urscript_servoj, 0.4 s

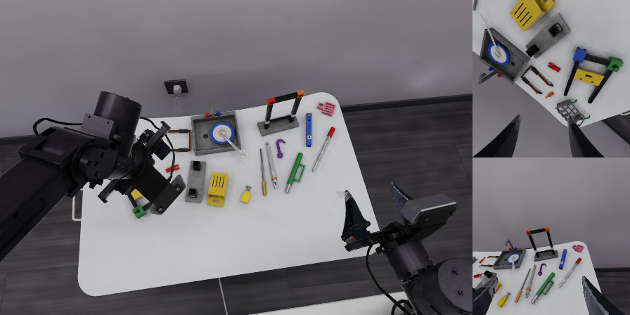R joints 18 3 1 -5 10 12, 241 -258 229, 97 13 -18, 10 -98 -19, 88. L joints -25 99 76 -45 -2 116, 367 134 183, 30 -13 -95, -58 76 -29, 47. Camera 135 -7 743, 37 -5 -93, -13 -99 0
servoj([0.3185, 0.0523, 0.0223, -0.0861, 0.1729, 0.2065]) # right
rq_move(0) # right
servoj([-0.4405, 1.7327, 1.3257, -0.7788, -0.0278, 2.0317]) # left
rq_move(119) # left

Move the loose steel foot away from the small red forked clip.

servoj([-0.5297, 2.1371, 1.6587, -0.9557, -0.0346, 2.5981]) # left
rq_move(120) # left
